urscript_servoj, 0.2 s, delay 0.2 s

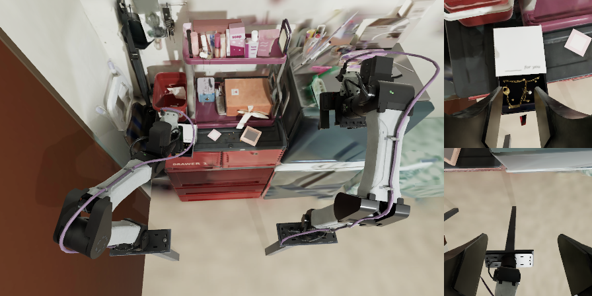R joints -12 85 109 -87 -5 -10, 271 -350 302, 47 -2 -88, -2 -100 1, 87. L joints -23 78 40 5 -8 -7, 358 170 108, 82 -19 -54, -21 -98 3, 39. Camera -122 24 923, 47 -3 -88, -5 -100 1
servoj([-0.2133, 1.4775, 1.9048, -1.5175, -0.0810, -0.1688]) # right
rq_move(0) # right
servoj([-0.4030, 1.3630, 0.7050, 0.0787, -0.1481, -0.1284]) # left
rq_move(142) # left

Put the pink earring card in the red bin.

servoj([-0.5104, 1.3525, 0.7814, 0.0658, -0.1653, -0.1305]) # left
rq_move(112) # left
